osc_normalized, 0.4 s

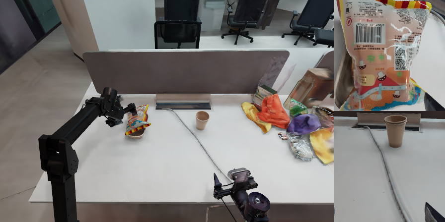R 237 -263 117, 94 22 -26, 22 -97 -3, 88. L 526 178 138, 44 -34 -83, 18 -88 45, 88. Camera -71 -33 807, 70 2 -72, 1 -100 -1

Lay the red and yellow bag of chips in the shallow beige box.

[0.000, 0.000, 0.000, 0.000, 0.000, 0.000, -1.00, -0.085, 0.080, 0.239, 0.000, 0.001, 0.000, -1.00]
